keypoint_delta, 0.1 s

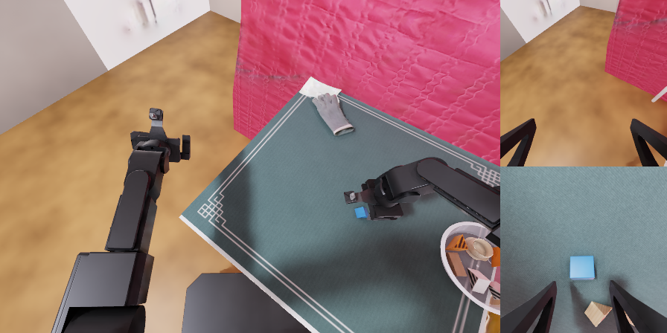R 349 624 218, -1 100 0, -2 0 100, 57. L -237 519 393, -9 54 84, 99 14 1, 99. Base. Camera 667, 0 87 50, 100 -1 0

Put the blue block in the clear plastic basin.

R501504499503499495501499504 L500500500500500500500500500 B500500500
